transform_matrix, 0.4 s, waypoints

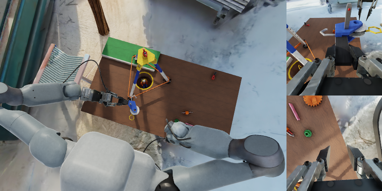R 222 -210 307, 2 3 -100, -95 31 -1, 35. L 315 88 384, 17 -91 -38, -99 -15 -7, 24. Camera 115 -83 1541, 23 7 -97, 30 -95 0
right matrix: -0.311 -0.950 0.019 0.222 -0.950 0.312 0.025 -0.210 -0.030 -0.010 -1.000 0.307; gripper: 0.035
left matrix: -0.006 -0.986 0.169 0.315 -0.388 -0.153 -0.909 0.088 0.922 -0.071 -0.382 0.384; gripper: 0.024

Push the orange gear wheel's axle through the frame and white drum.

right matrix: 0.051 -0.998 -0.028 0.253 -0.976 -0.055 0.210 -0.343 -0.211 0.016 -0.977 0.218; gripper: 0.034
left matrix: -0.006 -0.986 0.168 0.315 -0.388 -0.153 -0.909 0.088 0.922 -0.070 -0.381 0.384; gripper: 0.000
